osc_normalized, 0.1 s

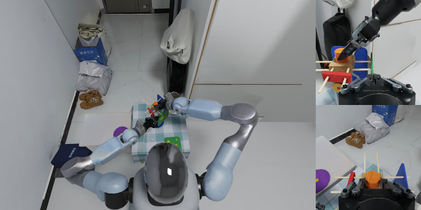R 594 18 277, 50 50 -71, 70 -71 -1, 32. L 507 -3 246, 66 -65 -38, -70 -71 1, 3. Camera -81 20 1327, 54 -1 -84, -5 -100 -2

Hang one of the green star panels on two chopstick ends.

[0.000, 0.000, 0.000, 0.000, 0.000, 0.000, 1.00, 0.009, 0.008, 0.001, 0.000, 0.000, 0.000, 1.00]
